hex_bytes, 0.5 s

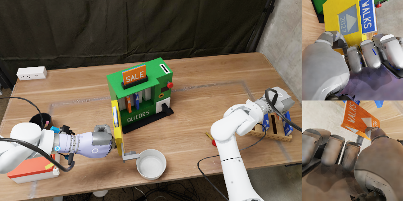R 488 704 573, 41 86 29, -89 45 -6, 7, tips -56 -153 225, -56 -170 228, -30 -142 132, -9 -145 129, 10 -152 121. L -160 713 423, 12 48 87, 99 0 -13, 0, tips -46 170 207, -49 176 211, -24 157 120, -4 160 116, 15 165 107. Camera 876, 0 77 64, 100 0 0

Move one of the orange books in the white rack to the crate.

84677B85977F82E8CBFFF800800800800800800800800800800800800800800800800800800800800800FFF800800800800800800800800800800800800800800800
